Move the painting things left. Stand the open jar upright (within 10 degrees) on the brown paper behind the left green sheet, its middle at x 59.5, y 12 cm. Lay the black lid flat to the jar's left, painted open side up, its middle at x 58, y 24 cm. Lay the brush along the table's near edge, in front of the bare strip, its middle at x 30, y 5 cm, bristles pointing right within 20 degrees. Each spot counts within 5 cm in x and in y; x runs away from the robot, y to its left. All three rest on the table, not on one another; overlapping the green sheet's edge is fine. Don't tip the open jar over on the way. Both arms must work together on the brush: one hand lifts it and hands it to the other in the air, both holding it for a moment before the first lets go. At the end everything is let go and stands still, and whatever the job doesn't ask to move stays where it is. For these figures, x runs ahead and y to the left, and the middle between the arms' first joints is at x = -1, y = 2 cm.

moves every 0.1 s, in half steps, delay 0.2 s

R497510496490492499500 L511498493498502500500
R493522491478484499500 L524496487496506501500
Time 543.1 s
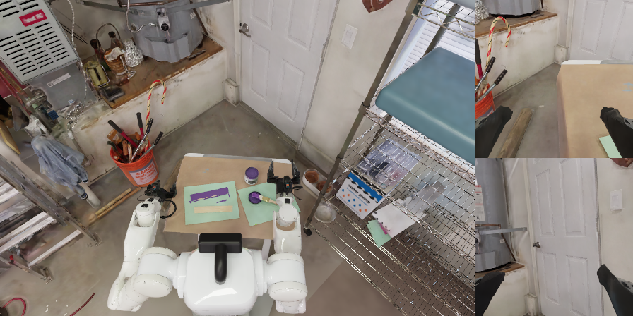C556 R557768434502488599600506499084e555796291 L415812427513546588599496487085e400786292

R498524488474480497500 L534494482494508501495
R496526487472478495500 L539494479492508503495
R496528487470478494494 L541492477494508503494
R496524487472478495494 L541492477494508501500
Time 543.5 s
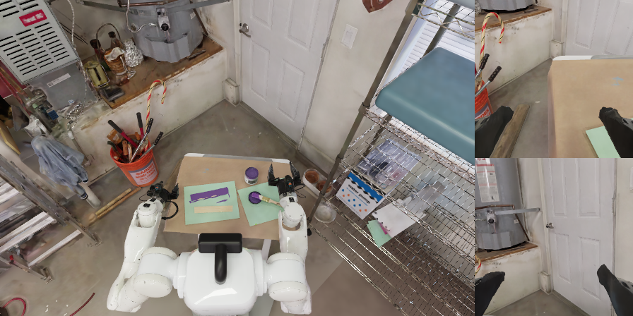C556 R555773433490504599599506510084e561794291 L419812424516549585599496484082e400786292

R496520487475478493494 L541494477492508501500
R496524487473478491500 L541492479494510503500
R497526490471478488500 L541492477494510503494
R497526490473478489500 L539494477492508503494
